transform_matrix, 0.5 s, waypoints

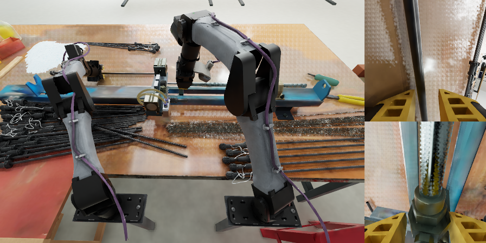R 435 19 133, 17 19 -97, -98 -4 -18, 38. L 654 465 21, 77 -4 -63, 63 -4 77, 21. Camera -82 1 551, 60 2 -80, 2 -100 -1
right matrix: 0.074 -0.983 0.167 0.435 -0.981 -0.042 0.188 0.019 -0.178 -0.177 -0.968 0.133; gripper: 0.038
left matrix: 0.061 0.631 0.773 0.654 0.998 -0.044 -0.043 0.465 0.007 0.774 -0.633 0.021; gripper: 0.021

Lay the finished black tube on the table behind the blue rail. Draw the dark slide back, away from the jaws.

right matrix: 0.074 -0.983 0.167 0.436 -0.981 -0.042 0.188 0.006 -0.178 -0.178 -0.968 0.131; gripper: 0.000
left matrix: 0.072 0.654 0.753 0.645 0.997 -0.039 -0.061 0.463 -0.011 0.756 -0.655 0.018; gripper: 0.022
